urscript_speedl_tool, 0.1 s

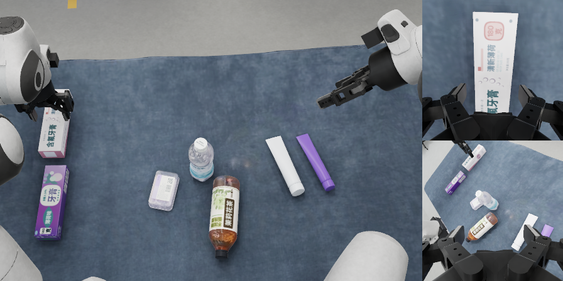R 234 829 533, -64 76 6, 57 43 70, 85. L -415 1125 657, 0 100 -8, 100 0 2, 73. Camera 1195, 0 89 46, 100 0 0

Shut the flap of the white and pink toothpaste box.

speedl(in_tool([0.000, 0.000, 0.000, 0.00, 0.00, 0.00]), a=5) # right
rq_move(0) # right
speedl(in_tool([-0.011, 0.004, -0.161, 0.00, 0.00, 0.00]), a=5) # left
rq_move(36) # left
